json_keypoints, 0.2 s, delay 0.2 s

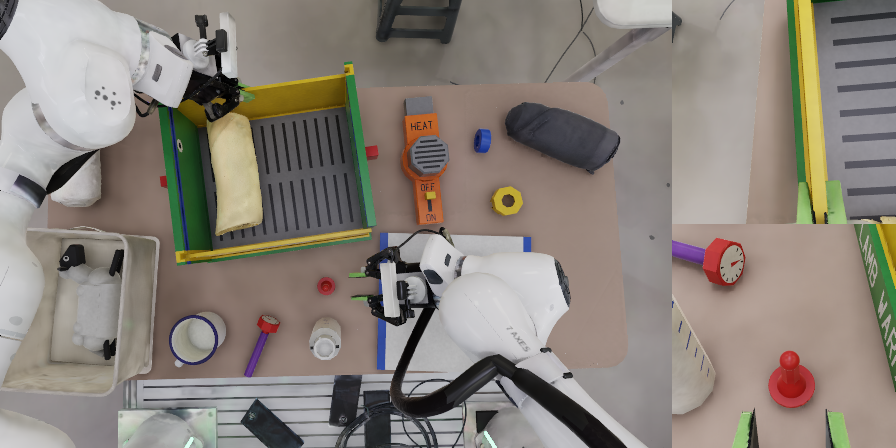R 376 -38 84, -6 79 -61, 100 8 -1, 38. L 722 156 154, 6 -55 -83, -99 -14 2, 7. Camera 451 -5 845, 6 1 -100, -2 -100 -1
{"right": {"points": [383.3, -133.1, 156.5, 346.6, -40.3, 83.8, 404.5, -35.9, 83.5]}, "left": {"points": [714.8, 222.0, 253.5, 708.0, 153.9, 154.0, 735.0, 157.7, 153.3]}}

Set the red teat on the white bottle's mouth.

{"right": {"points": [381.3, -128.9, 155.9, 344.6, -36.7, 82.3, 402.8, -32.4, 81.9]}, "left": {"points": [714.7, 222.0, 253.5, 711.4, 154.4, 153.9, 731.6, 157.2, 153.4]}}
